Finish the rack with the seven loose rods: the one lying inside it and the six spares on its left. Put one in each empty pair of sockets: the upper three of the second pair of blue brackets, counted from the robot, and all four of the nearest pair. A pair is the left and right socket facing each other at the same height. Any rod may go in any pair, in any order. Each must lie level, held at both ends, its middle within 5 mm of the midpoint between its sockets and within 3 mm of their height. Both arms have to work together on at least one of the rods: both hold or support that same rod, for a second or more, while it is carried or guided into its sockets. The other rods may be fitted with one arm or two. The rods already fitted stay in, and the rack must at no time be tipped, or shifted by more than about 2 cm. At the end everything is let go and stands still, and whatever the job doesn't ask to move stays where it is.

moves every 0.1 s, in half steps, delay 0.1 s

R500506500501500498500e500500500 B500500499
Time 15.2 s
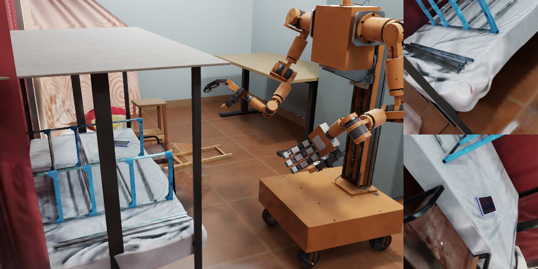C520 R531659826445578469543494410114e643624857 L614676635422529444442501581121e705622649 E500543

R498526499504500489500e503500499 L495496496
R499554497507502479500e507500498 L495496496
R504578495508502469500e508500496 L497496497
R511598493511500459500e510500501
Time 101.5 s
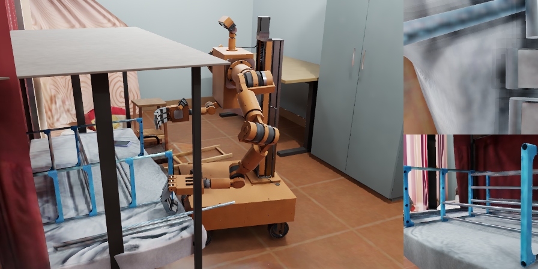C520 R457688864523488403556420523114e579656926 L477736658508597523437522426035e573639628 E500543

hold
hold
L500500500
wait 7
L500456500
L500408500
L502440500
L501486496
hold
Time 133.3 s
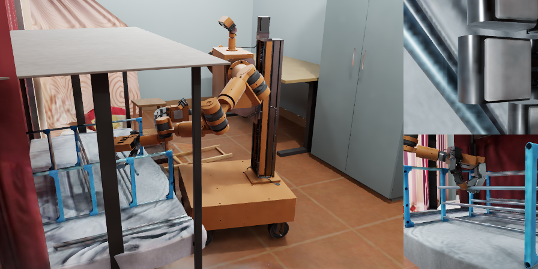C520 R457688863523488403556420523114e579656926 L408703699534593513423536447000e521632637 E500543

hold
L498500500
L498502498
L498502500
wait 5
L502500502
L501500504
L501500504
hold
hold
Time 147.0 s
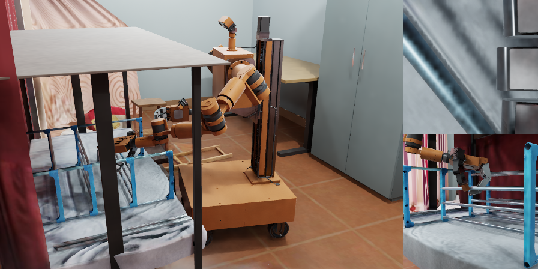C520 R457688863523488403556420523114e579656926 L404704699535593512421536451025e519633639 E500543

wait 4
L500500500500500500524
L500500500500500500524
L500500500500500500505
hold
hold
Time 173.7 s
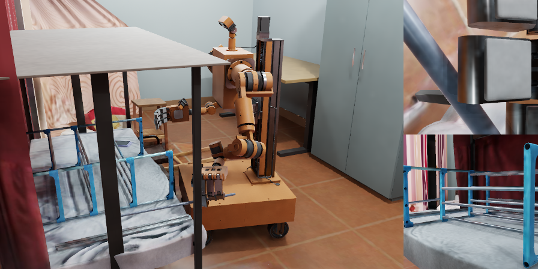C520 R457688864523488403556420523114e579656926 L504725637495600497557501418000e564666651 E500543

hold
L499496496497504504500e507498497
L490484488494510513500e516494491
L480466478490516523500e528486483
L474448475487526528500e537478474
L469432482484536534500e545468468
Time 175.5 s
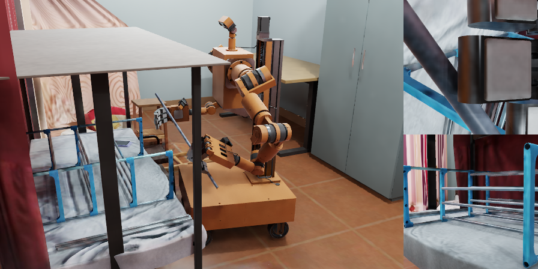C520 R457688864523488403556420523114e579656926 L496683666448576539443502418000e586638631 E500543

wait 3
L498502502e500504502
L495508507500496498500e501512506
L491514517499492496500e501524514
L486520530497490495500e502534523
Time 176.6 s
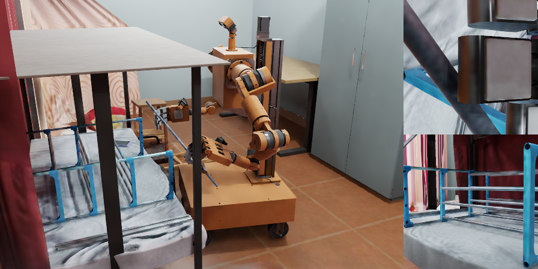C520 R457688864523488403556420523114e579656926 L491690676449581529453502412000e586649638 E500543

L465510579498488491500e482560552
L462500586496490491500e477560557
L461490592496492491500e473558560
L462480595495494493500e468556565
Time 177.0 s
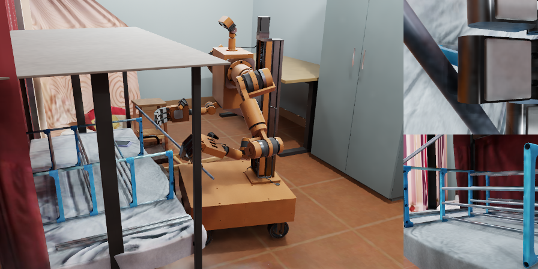C520 R457688864523488403556420523114e579656926 L484692693453586521461501408000e582662650 E500543

L462468597495496495500e463552568
L462456595495496495500e459548568
L467448590494498497500e457540567
L471442582494498499500e458534563
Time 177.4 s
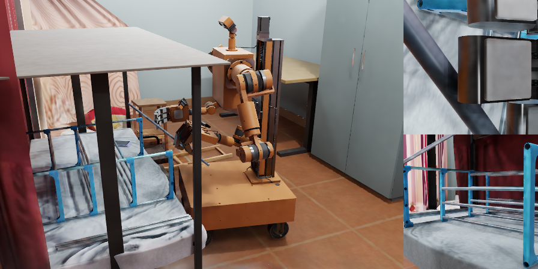C520 R457688864523488403556420523114e579656926 L476685713457589514465498406000e574672664 E500543

L476440573494498501500e458528561
L480442565496500501500e462520554
L486446554496500501500e467516545
L490454541e473510536
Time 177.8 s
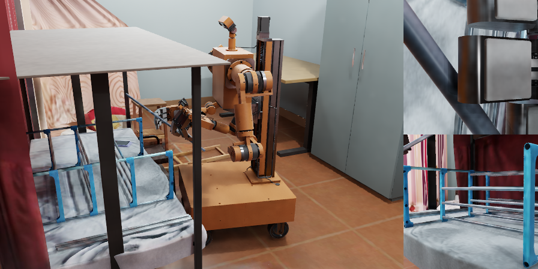C520 R457688864523488403556420523114e579656926 L471673728458590509466493406000e566678676 E500543

L493464529498502502500e479506525
L495478517e489504514
L499492506e497502508
hold
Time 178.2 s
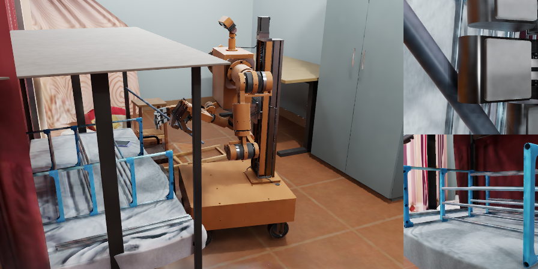C520 R457688864523488403556420523114e579656926 L470667733457590507465491407000e562679681 E500543

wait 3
L496504501e496500499
L483512505498504500500e483498493
L468524506498508498500e467494480
L454534506499512494500e453490469
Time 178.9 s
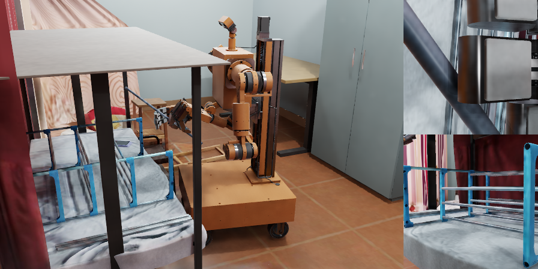C520 R457688864523488403556420523114e579656926 L468668734457590508463491407000e559679680 E500543

L441544499498514491500e442482461
L432550492496514491500e433476455
L422552480496512489500e426468452
L415550466498510487500e424460449
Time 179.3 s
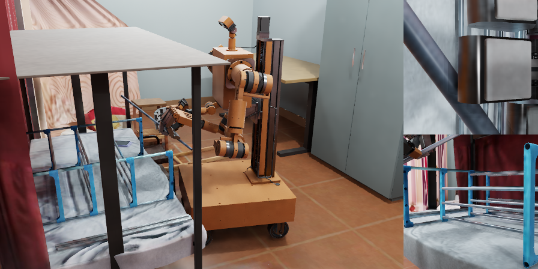C520 R457688864523488403556420523114e579656926 L455678734464593511454493412000e547674671 E500543

L408542450498506487500e424450447
L406534436500502488500e426444450
L408524426504498489500e432438451
L412512417504494489500e439436454
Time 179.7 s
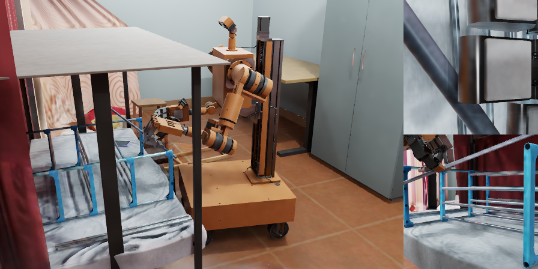C520 R457688864523488403556420523114e579656926 L435687723473595513449498414000e531664660 E500543

L418500414506492489500e449436456
L428490417508490491500e458438462
L439484424509490494500e467444468
L451482436509492496500e476454473
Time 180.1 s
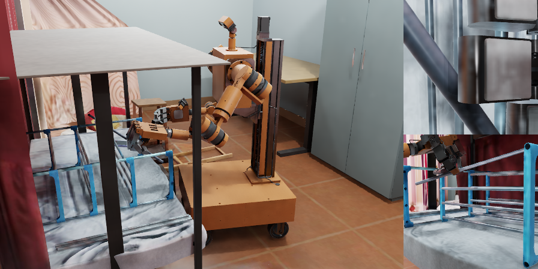C520 R457688864523488403556420523114e579656926 L419687706479596517455506411000e521651651 E500543

L466484451507494497500e485466481
L481490472e492480490
L494498489e496494499
hold
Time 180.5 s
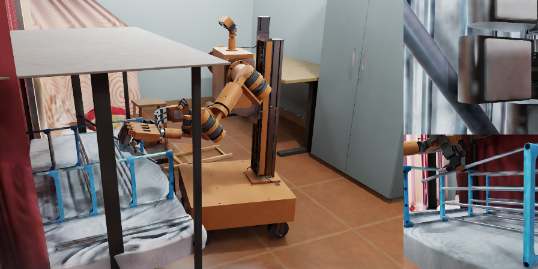C520 R457688864523488403556420523114e579656926 L412684697480596521458511410000e518644647 E500543

hold
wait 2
L498498500e500502500
L494496501500504500500e505498495
L488496500498512502500e511492484
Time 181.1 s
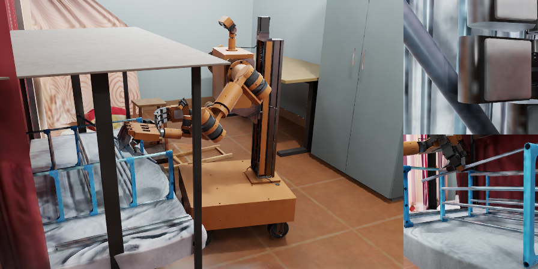C520 R457688864523488403556420523114e579656926 L412684697480596520458510410000e518644646 E500543

L484496497496520501500e519488475
L484496497494524499500e526484468
L489498492492526499500e529482467
L494502491491528496500e533478463
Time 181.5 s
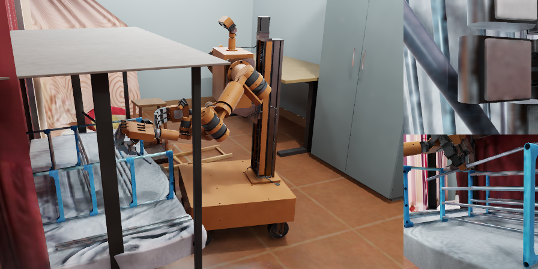C520 R457688864523488403556420523114e579656926 L409682697483596521444508418000e523641641 E500543

L502508488489528492500e535476464
L509512485490528490500e535474466
L516518481488526490500e534474468
L522520478488524488500e534476472
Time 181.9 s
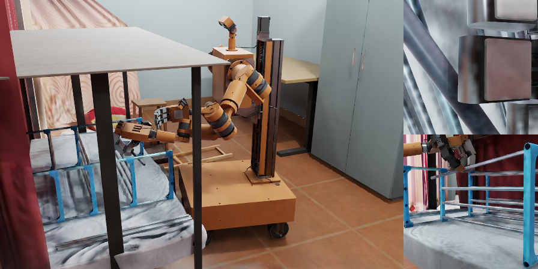C520 R457688864523488403556420523114e579656926 L410684694493598516428507431000e530636634 E500543

L525520476490520486500e531476473
L524520478490516488500e526480480
L522516482494512491500e519486485
L512510488497508493500e512490492
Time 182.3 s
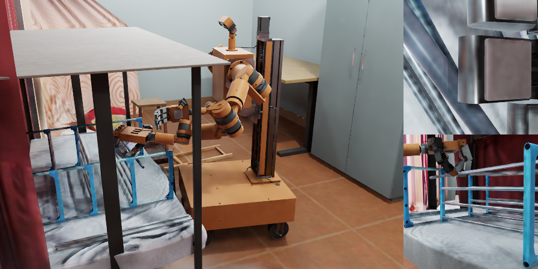C520 R457688864523488403556420523114e579656926 L415689690504599510420509441000e535631629 E500543

L505504495e505496497
hold
hold
hold
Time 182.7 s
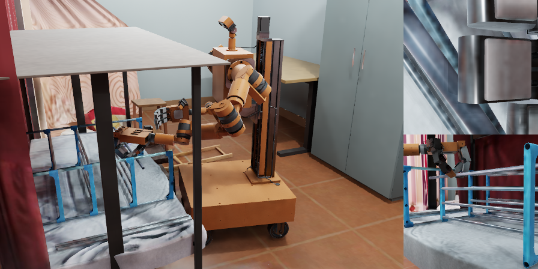C520 R457688864523488403556420523114e579656926 L416690689507599509418510443000e536630628 E500543

hold
L480488509496500499500
L460476517494500499500
L472480517
L490492510
L497500506
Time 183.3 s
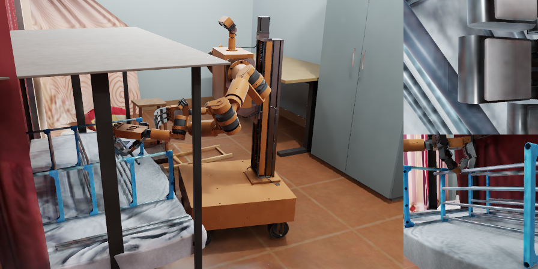C520 R457688863523488403556420523114e579656926 L411686690506600506419509442000e533629629 E500543

hold
L499500504
L499500506
L499500506
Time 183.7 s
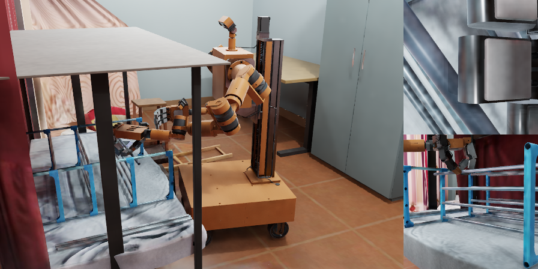C520 R457688863523488403556420523114e579656926 L411686691507600506419509443000e532629629 E500543

L497500504
L497500504
L499500506
L499500506
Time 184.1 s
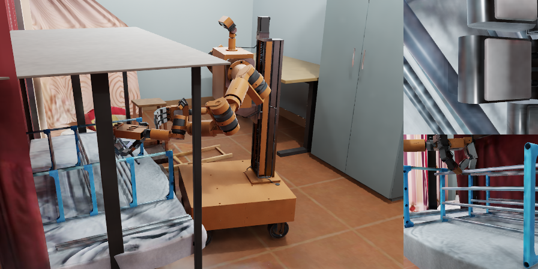C520 R457688863523488403556420523114e579656926 L410686692507600506418509443000e531630630 E500543

hold
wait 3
L502500502
L504502503
L503502505
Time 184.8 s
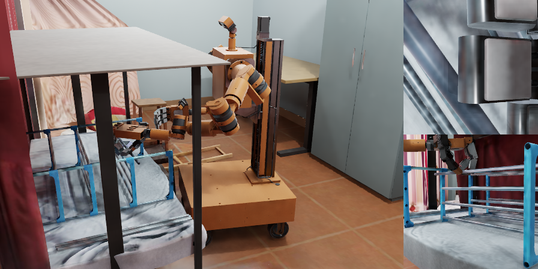C520 R457688863523488403556420523114e579656926 L410687693507600506419509443000e531630630 E500543

L504502503
L504502503
hold
L501500504
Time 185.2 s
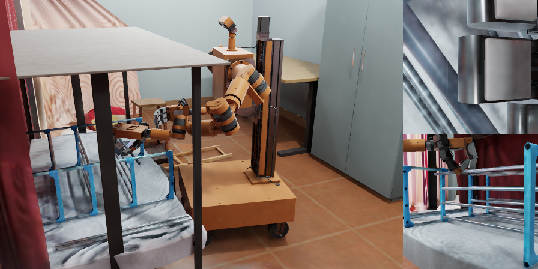C520 R457688863523488403556420523114e579656926 L411687693507600506419509442000e531630630 E500543

L499500504
L499500504
L499500506
L499500506
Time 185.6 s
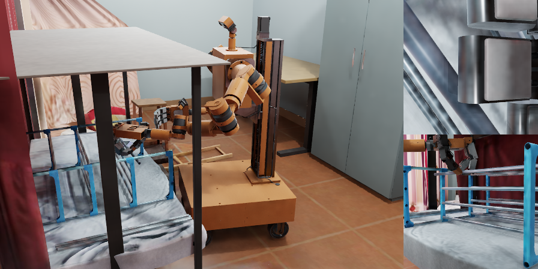C520 R457688863523488403556420523114e579656926 L411687694507600506419509443000e531630630 E500543

L497500506
L497500504
L499500504
L499502504
